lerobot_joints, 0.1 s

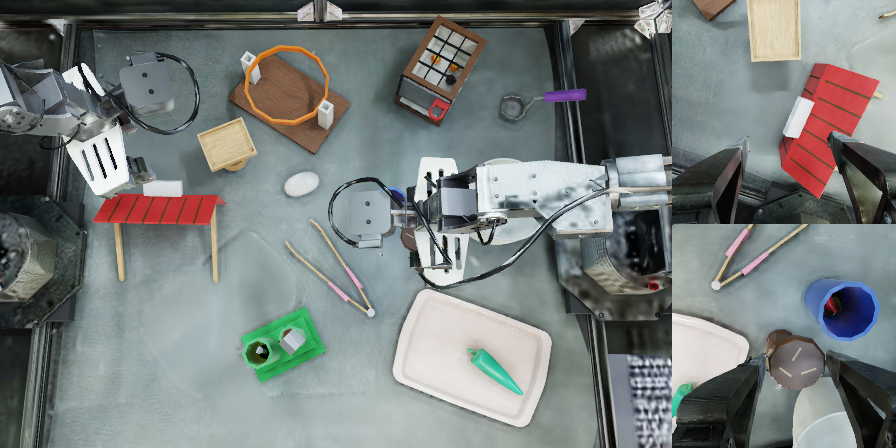R joints -1 -7 26 0 61 0, 11 -129 148, 0 18 -98, 100 0 0, 43. L joints 26 -27 37 0 65 3, 119 238 181, 10 -24 -97, -92 -38 0, 65. Camera -122 -7 845, 21 -2 -98, -1 -100 2
{"right_j1.pos": -0.8, "right_j2.pos": -7.5, "right_j3.pos": 25.6, "right_j4.pos": -0.3, "right_j5.pos": 60.5, "right_j6.pos": -0.2, "right_grip.pos": 66, "left_j1.pos": 26.5, "left_j2.pos": -27.4, "left_j3.pos": 37.2, "left_j4.pos": -0.5, "left_j5.pos": 64.8, "left_j6.pos": 2.8, "left_grip.pos": 99}

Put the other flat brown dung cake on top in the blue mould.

{"right_j1.pos": -8.0, "right_j2.pos": -2.7, "right_j3.pos": 24.2, "right_j4.pos": -0.6, "right_j5.pos": 56.2, "right_j6.pos": 2.3, "right_grip.pos": 50, "left_j1.pos": 26.5, "left_j2.pos": -27.4, "left_j3.pos": 37.2, "left_j4.pos": -0.5, "left_j5.pos": 64.8, "left_j6.pos": 2.8, "left_grip.pos": 100}
